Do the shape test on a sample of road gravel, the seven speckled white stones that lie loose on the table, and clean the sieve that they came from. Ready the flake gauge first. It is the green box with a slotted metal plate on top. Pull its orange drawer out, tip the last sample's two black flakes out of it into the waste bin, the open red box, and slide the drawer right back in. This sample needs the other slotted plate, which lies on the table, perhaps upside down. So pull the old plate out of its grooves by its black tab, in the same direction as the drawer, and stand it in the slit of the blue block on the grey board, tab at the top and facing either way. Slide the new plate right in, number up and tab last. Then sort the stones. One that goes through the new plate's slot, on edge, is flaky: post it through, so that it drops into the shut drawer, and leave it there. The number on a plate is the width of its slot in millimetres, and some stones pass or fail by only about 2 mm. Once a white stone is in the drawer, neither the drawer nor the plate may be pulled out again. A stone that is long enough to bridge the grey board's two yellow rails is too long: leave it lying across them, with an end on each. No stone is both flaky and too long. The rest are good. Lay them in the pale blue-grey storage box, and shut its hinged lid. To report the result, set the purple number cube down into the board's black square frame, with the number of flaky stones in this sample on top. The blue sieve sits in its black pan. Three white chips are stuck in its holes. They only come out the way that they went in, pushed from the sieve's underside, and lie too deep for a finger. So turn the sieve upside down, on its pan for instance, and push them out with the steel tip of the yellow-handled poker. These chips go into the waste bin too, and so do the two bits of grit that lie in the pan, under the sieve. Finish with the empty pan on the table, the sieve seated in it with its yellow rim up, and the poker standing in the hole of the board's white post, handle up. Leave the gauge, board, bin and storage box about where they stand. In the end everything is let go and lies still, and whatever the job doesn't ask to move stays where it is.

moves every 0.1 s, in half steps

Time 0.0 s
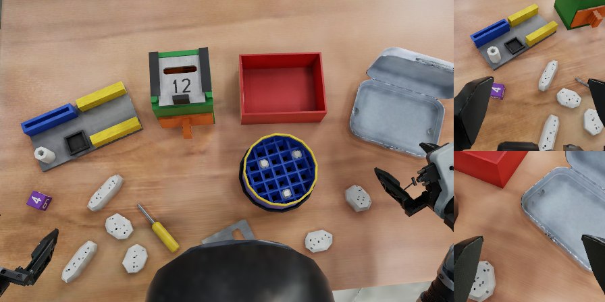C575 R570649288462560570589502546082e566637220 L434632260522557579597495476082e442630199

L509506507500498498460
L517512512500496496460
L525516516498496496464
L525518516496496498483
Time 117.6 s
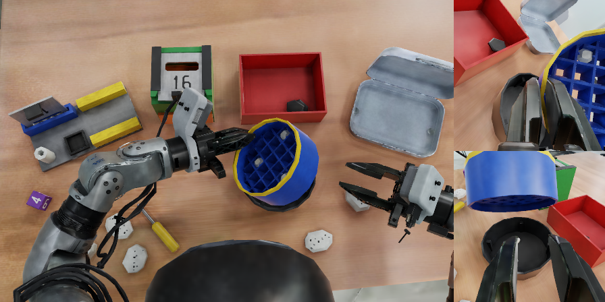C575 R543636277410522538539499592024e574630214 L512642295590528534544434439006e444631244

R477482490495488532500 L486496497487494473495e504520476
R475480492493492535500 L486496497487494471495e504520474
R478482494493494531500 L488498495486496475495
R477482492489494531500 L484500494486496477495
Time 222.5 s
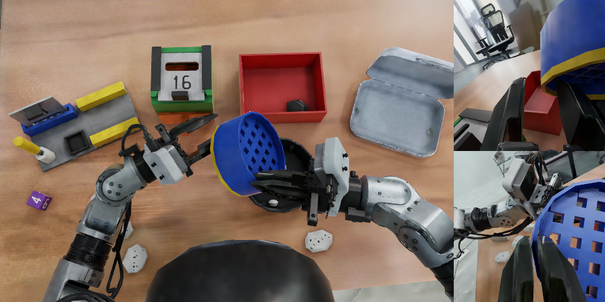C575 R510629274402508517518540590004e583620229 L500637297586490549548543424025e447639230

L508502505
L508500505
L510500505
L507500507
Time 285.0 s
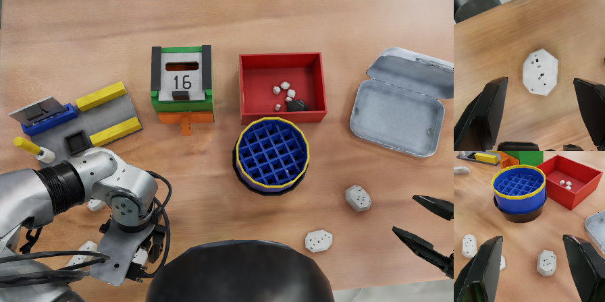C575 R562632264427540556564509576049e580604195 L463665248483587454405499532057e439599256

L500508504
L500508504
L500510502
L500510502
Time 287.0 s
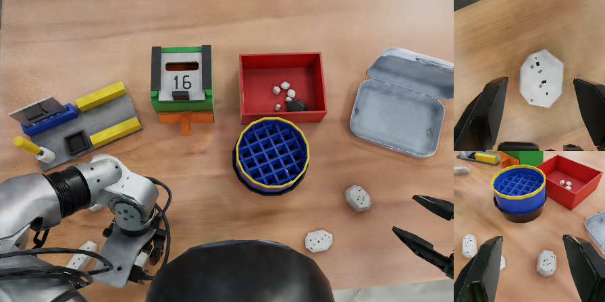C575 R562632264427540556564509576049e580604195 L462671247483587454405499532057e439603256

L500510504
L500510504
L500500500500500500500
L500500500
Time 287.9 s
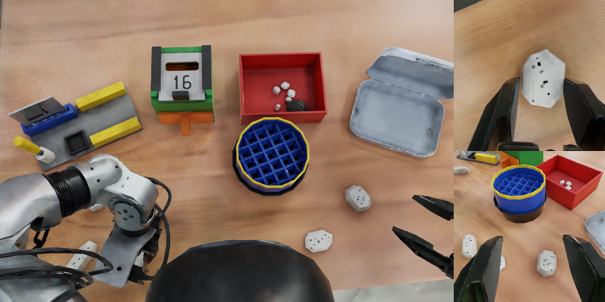C575 R562632264427540556564509576049e580604195 L462671247484587454405500532036e439603256

L500500504502500500465
L500500504502500500466
L500502502500500500466
L500486502
L498470502
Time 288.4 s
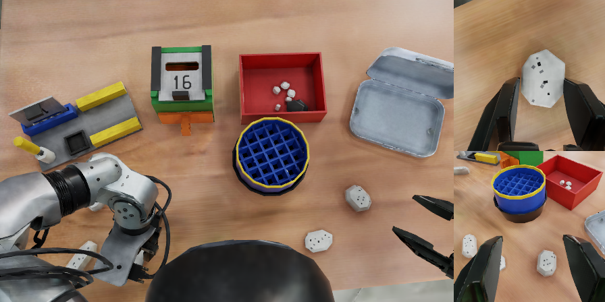C575 R562632264427540556564509576049e580604195 L462670248483588455405499532036e439602256

L500448496
L503436490
L503454488
L503480486
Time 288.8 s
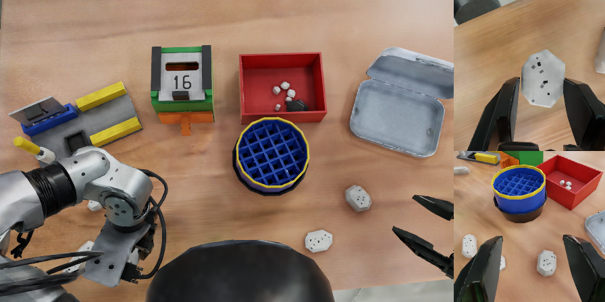C575 R562632264427540556564509576049e580604195 L462661248483588456405498532036e438596255

L503496488
L503498494
L501498494
L500500496
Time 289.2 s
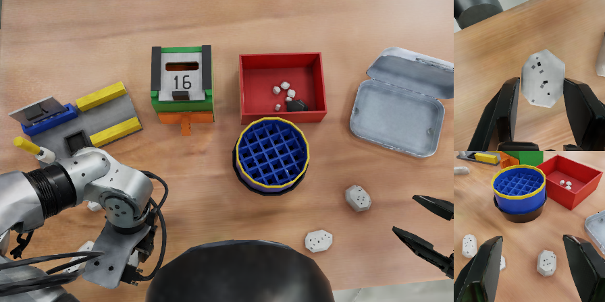C575 R562632264427540556564509576049e580604195 L462661247484588455405499532036e438596254

hold
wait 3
L499494510506504501490
L498490522514508501490
L498488526516510502490
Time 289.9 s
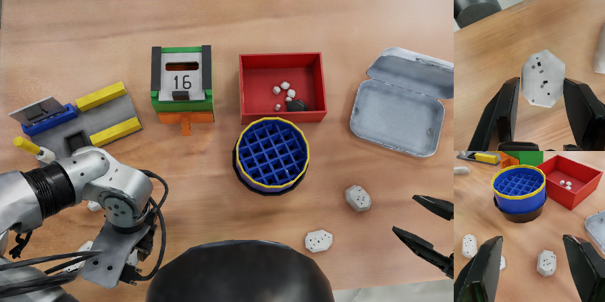C575 R562632264427540556564509576049e580604195 L462660249483589457406498534036e438596254

L497488530518512502490
L497486534520512504490
L496484538522512504490
L496484538522512504490
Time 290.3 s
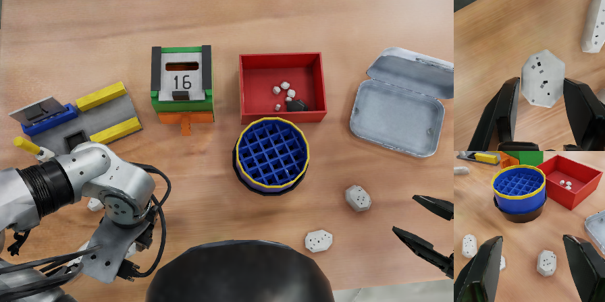C575 R562632264427540556564509576049e580604195 L462657254479592467409493540036e438593254

L497490528516508502490
L497490528518508502490
L497488532520510502490
L498484538522512502490
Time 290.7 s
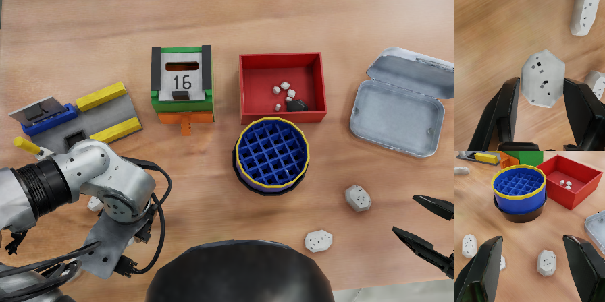C575 R562632264427540556564509576049e580604195 L461656258477594477411489544036e438592254

L498484540522512502490e506478501
L497488532518510502490e506480501
L497488528516508502490
L500490526514508501490
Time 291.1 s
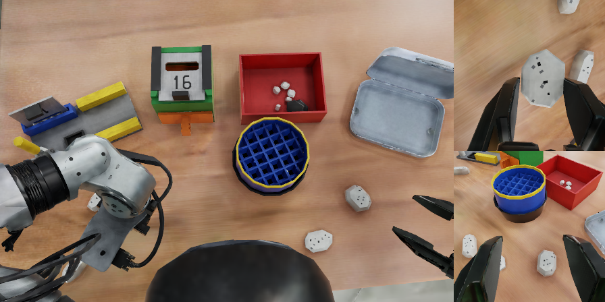C575 R562632264427540556564509576049e580604195 L461653263475596487413484547036e438589254

L501484536520508502490
L502484538522510500490
L502484538520510500490
L502484538520508500490
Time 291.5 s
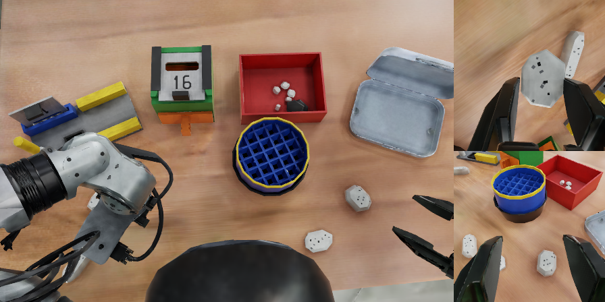C575 R562632264427540556564509576049e580604195 L461651267475597497416479549036e439588254

L504482541520508500490
L506482541520506500490
L506480543520506498490
L506480543520506498490
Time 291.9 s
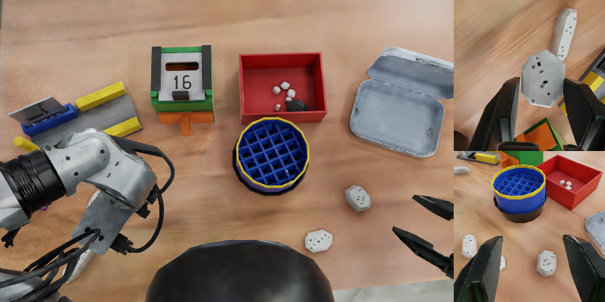C575 R562632264427540556564509576049e580604195 L462649273476597507417476550036e439587254

L505482537518506498490
L507482537518504498490
L509482537518502498490
L510480541518502498490
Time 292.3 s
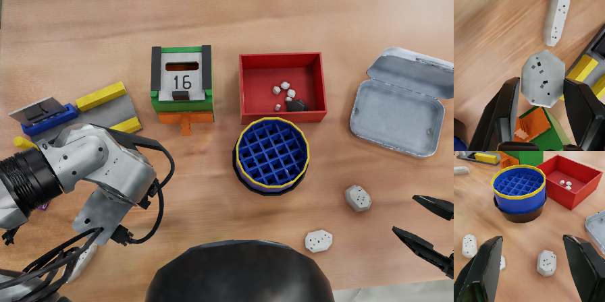C575 R562632264427540556564509576049e580604195 L463647277477596515418473550036e439586254

L512480543520502498490
L512478543520502498490
L512478543520502498490
L510480539518502498490
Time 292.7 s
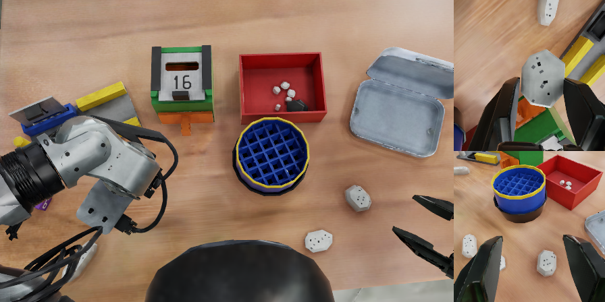C575 R562632264427540556564509576049e580604195 L465644282478595523419470549036e440585254

L511480537516500498490
L512478539516500496490
L516476542518498496490
L516476542518498496490
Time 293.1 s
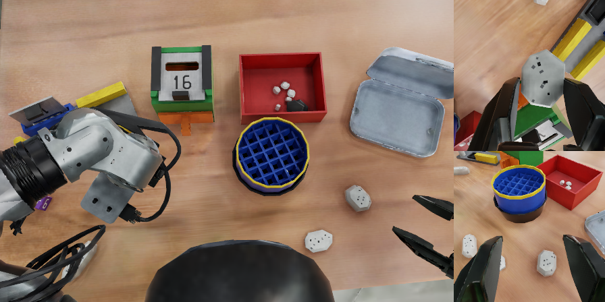C575 R562632264427540556564509576049e580604195 L467642287480594528418468547036e441585255

L516476542518498496490
L514476542518498496490
L516476542518498496490
L514476540516498498490
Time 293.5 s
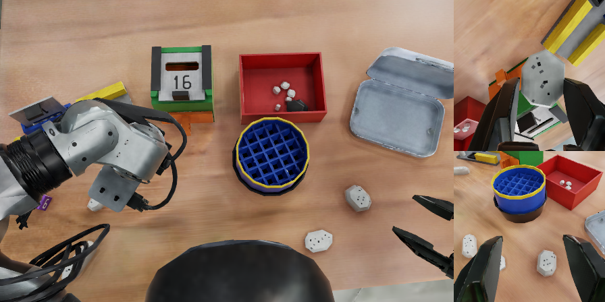C575 R562632264427540556564509576049e580604195 L469640292482592534417467545036e442585257

L516476540516498498490
L516476540518496496490
L518474540519496494490
L516474542519496494490
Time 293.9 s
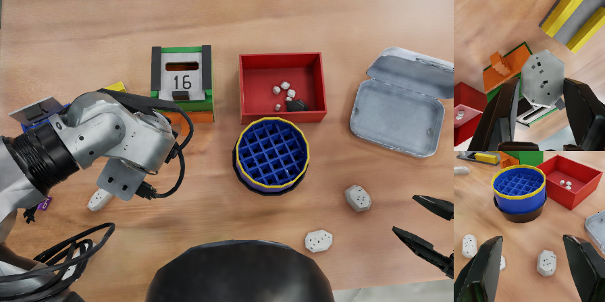C575 R562632264427540556564509576049e580604195 L472638297483590540416466541036e444584258

L518472542518496496490
L518472542518496496490
L518472542518496496490
L512474537518496496490
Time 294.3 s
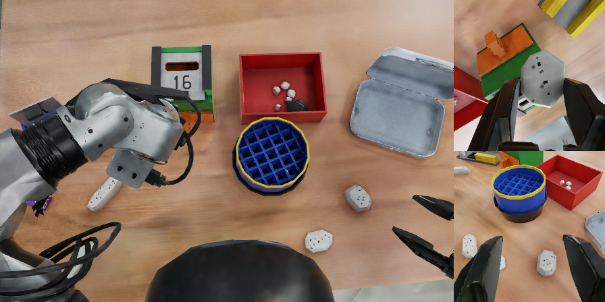C575 R562632264427540556564509576049e580604195 L474636301484588545414465538036e446584260

L515474536519494494490
L516474538519494494490
L520474540519494494490
L518472542519494494490
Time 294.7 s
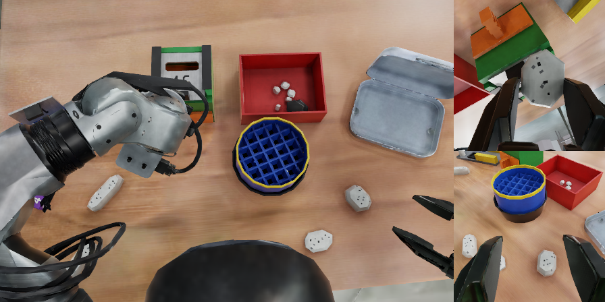C575 R562632264427540556564509576049e580604195 L477634306485585550412465533036e448584261

L518472542519494492490
L518472542519494492490
L516472538519494494490
L516474538519492492490
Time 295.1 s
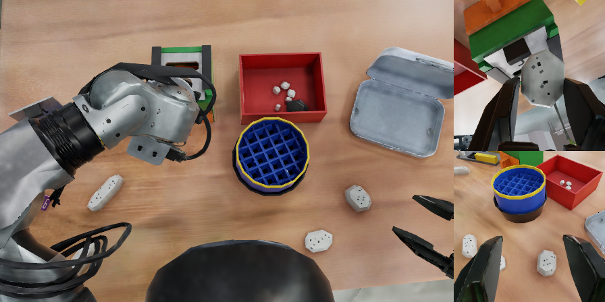C575 R562632264427540556564509576049e580604195 L480632311486582555410466528036e450584262

L516476538521492490490
L516476542523492488490
L516476542525492488490
L514476538523492490490
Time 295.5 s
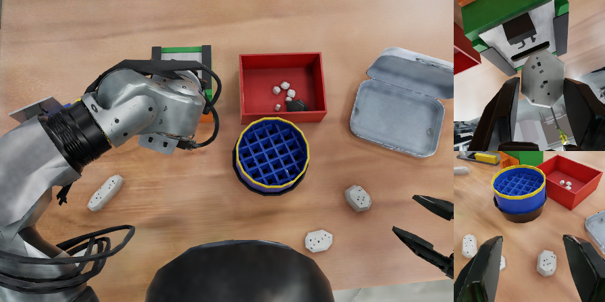C575 R562632264427540556564509576049e580604195 L482631316488578562407468521036e451586263

L514478538523492488490
L512478537526492484490
L512480539528492483490
L511478533525494486490
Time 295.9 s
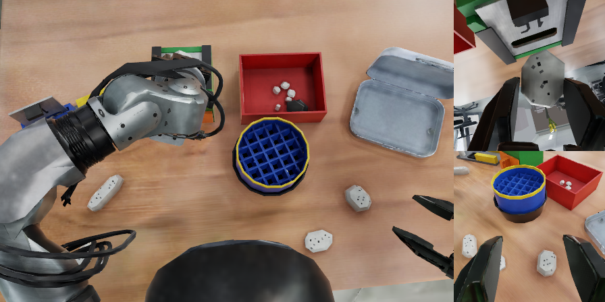C575 R562632264427540556564509576049e580604195 L484631320490572569405474514036e451589264

L507480531526492484490
L507486529528492481490
L505488527528490479490e486534497
L506480523524494484490
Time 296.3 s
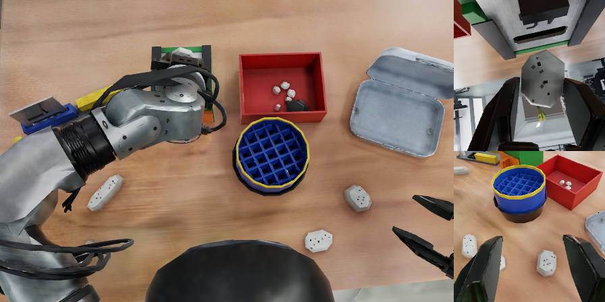C575 R562632264427540556564509576049e580604195 L484634323493566574402482507036e449593264

L502476520521494486490
L498478518521494488490
L499486514519494486490
L501484512519494486490
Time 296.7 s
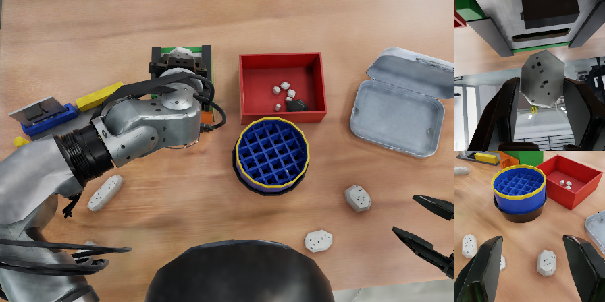C575 R562632264427540556564509576049e580604195 L483635324493562578401488501036e448597263

L501482514519494488490
L501482514517494490490
L501478512515496491490
L501480510515498491490
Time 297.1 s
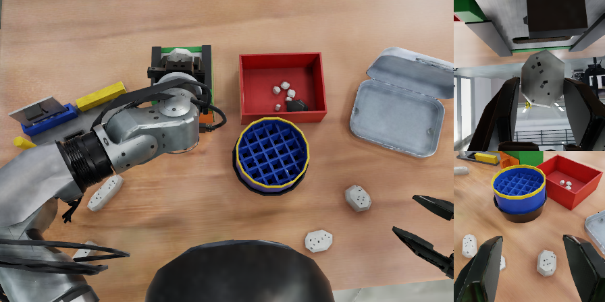C575 R562632264427540556564509576049e580604195 L483636324494559581400493498036e447599262

L501480510515498491490
L499482512515496491490
L501482512515496489490
L499482512515496489490
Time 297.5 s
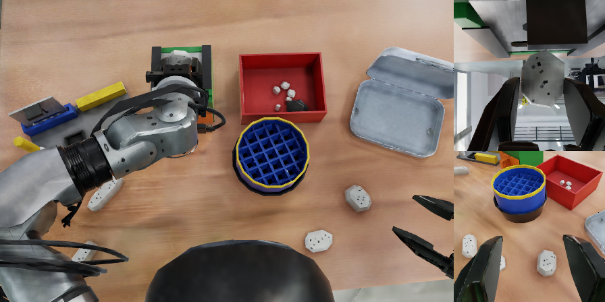C575 R562632264427540556564509576049e580604195 L482637324494557582400497495036e446601262

L501482512515498489490
L501480512515498491490
L499482510515496491490
L499480510517496492490
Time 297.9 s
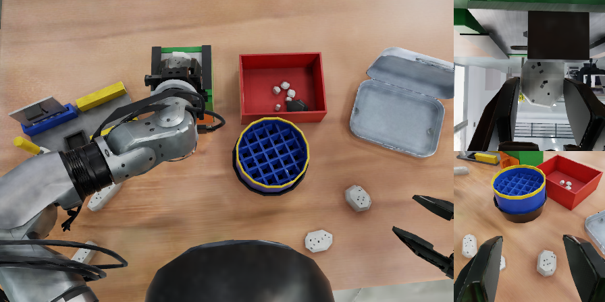C575 R562632264427540556564509576049e580604195 L482638324495554584400501494036e445603261

L499480510515496491490
L501476512513498493490
L501476510510500497490
L501476510510500497490
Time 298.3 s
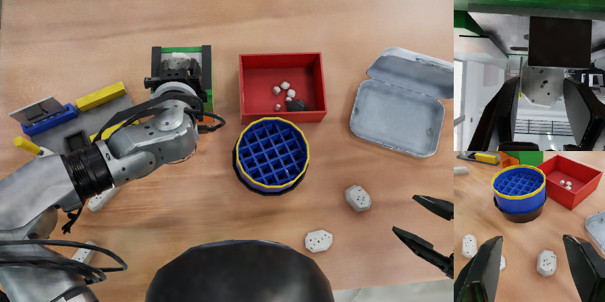C575 R562632264427540556564509576049e580604195 L482639325495553585400503492036e445604261

L501476510510500497490
L503478508508500497490
L501482506506500499490
L502488504
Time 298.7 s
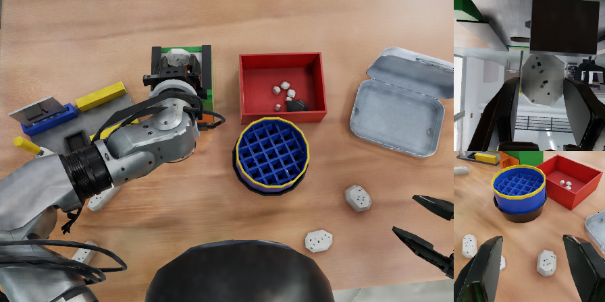C575 R562632264427540556564509576049e580604195 L482637325496550586400504492036e445604261

L502492504
L500496502
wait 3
L500502500
L502504500500502500490
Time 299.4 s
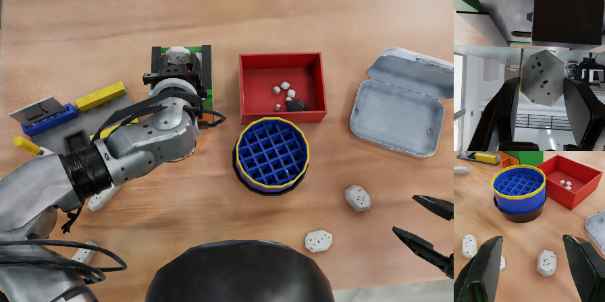C575 R562632264427540556564509576049e580604195 L482636326496549587400505493036e445604261

L502506500
L502510498
L502512496498502500490
L502516496
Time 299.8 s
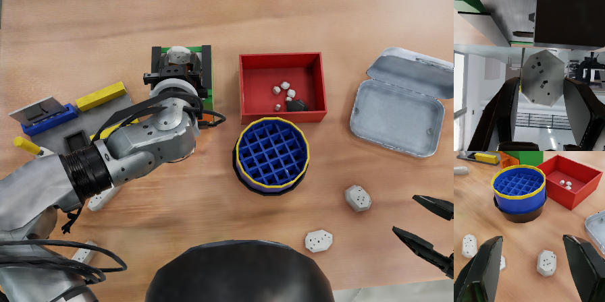C575 R562632264427540556564509576049e580604195 L482636326497549587400505493036e445604260

L502514496498504500490
L502512496
L500508498
L498508498
